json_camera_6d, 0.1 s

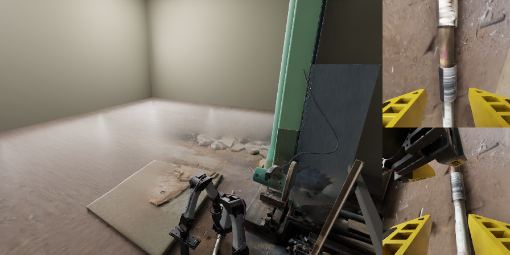R 209 726 1462, 12 38 92, 89 36 -27, 44. L 230 719 1570, 28 88 38, 91 -12 -40, 51. Camera 1262, 0 -95 -31
{"right": {"position": [0.209, 0.726, 1.462], "rotation": [0.433, -0.851, 0.296, 0.893, 0.362, -0.267], "gripper": 0.044}, "left": {"position": [0.230, 0.719, 1.570], "rotation": [0.304, -0.462, 0.833, 0.910, -0.118, -0.398], "gripper": 0.051}}

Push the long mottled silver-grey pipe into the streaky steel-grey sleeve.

{"right": {"position": [0.222, 0.700, 1.437], "rotation": [0.387, -0.822, 0.417, 0.915, 0.286, -0.284], "gripper": 0.045}, "left": {"position": [0.230, 0.660, 1.603], "rotation": [0.317, -0.465, 0.827, 0.905, -0.112, -0.410], "gripper": 0.053}}
